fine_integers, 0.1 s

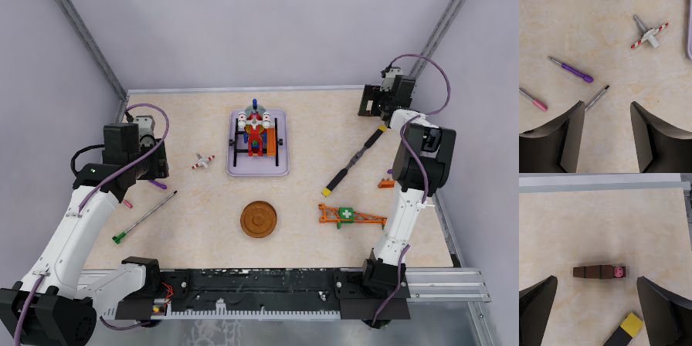R 606 -414 73, 86 -1 -51, -3 -100 -2, 87. L 289 288 186, 71 2 -71, 2 -100 -1, 49. Camera -114 -18 855, 49 2 -87, 0 -100 -2
60624,-41377,7289,-27215,541,-15545,8659,28862,28803,18579,-28890,-194,-12001,4893

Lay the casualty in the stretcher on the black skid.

61632,-41482,6676,-27189,168,-15726,8700,28835,28571,18597,-28960,-87,-12022,4892
